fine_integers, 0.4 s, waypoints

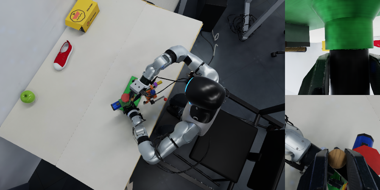R 294 118 249, 16 83 -53, 98 -19 0, 17. L 341 119 64, 72 -49 -49, 57 82 2, 34. Camera 156 274 1159, 11 -21 -97, -88 -47 0
29362,11790,24883,-17854,-14671,-9855,1692,34063,11851,6404,6382,20082,-3500,3403

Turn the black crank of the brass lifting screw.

31779,12202,24901,-17944,-14641,-10009,0,33942,11644,6407,6529,20020,-3548,0
